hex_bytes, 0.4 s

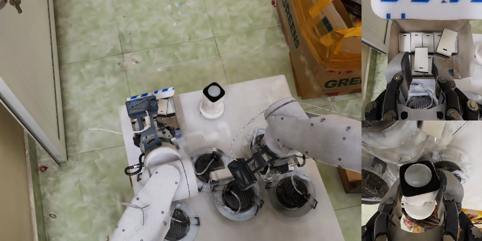R 218 1082 321, -2 100 -1, -47 0 88, 51. L -75 1027 402, -22 61 76, 96 0 27, 32. Camera 1128, 0 93 37, 100 0 0

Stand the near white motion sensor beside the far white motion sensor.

8097FE7CE7E881B81ACD57FA7FC7DB800800800BDD
